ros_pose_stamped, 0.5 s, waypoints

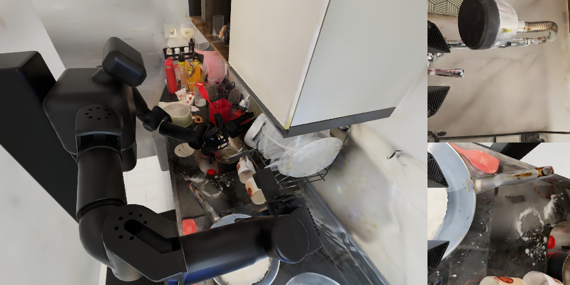R 369 -396 204, -19 48 -85, 98 17 -13, 63. L 613 92 238, 95 13 28, 13 -99 0, 41. Camera 181 -679 837, 20 72 -67, 96 -27 0
right_pose: {position: {x: 0.3688, y: -0.3965, z: 0.2039}, orientation: {x: -0.632, y: -0.726, z: -0.123, w: 0.242}}
right_gripper: {position: 0.0627}
left_pose: {position: {x: 0.6132, y: 0.0924, z: 0.2379}, orientation: {x: -0.598, y: -0.040, z: -0.799, w: 0.054}}
left_gripper: {position: 0.0407}

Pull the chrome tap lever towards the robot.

right_pose: {position: {x: 0.3683, y: -0.3961, z: 0.2034}, orientation: {x: -0.632, y: -0.726, z: -0.123, w: 0.242}}
right_gripper: {position: 0.0636}
left_pose: {position: {x: 0.6600, y: 0.1022, z: 0.2486}, orientation: {x: -0.597, y: -0.040, z: -0.799, w: 0.054}}
left_gripper: {position: 0.0395}
